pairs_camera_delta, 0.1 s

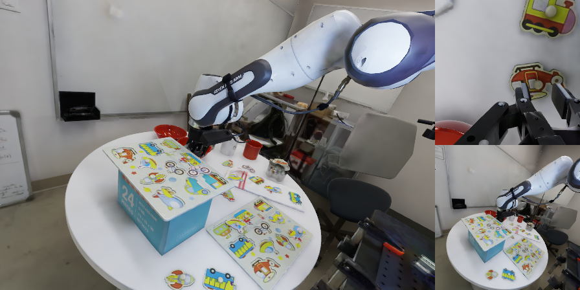R -101 76 811, -24 88 42, -67 16 -73, 31. Camera 485, 24 -88 -42

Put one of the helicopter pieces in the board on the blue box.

position x=-5 y=+2 z=+2 rotation rx=-0.4 ry=+0.8 rz=-0.4 grip=-1
